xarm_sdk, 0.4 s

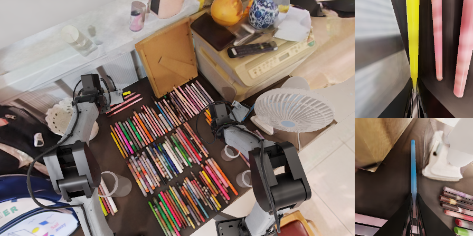R 399 -306 16, 33 -67 -66, -73 -63 27, 9. L 586 284 21, 50 19 -85, -83 -17 -53, 10. Camera 144 -2 793, 38 -5 -93, -14 -99 0
right.set_servo_cartesian([399.4, -306.0, 15.6, 157.4, -44.4, -32.9])
right.set_gripper_position(75)
left.set_servo_cartesian([586.3, 283.9, 21.4, -148.1, 4.5, -75.9])
left.set_gripper_position(82)

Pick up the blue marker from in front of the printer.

right.set_servo_cartesian([401.7, -306.6, 33.0, 157.5, -46.9, -33.1])
right.set_gripper_position(17)
left.set_servo_cartesian([587.0, 282.2, 32.0, -147.1, 4.4, -76.1])
left.set_gripper_position(37)
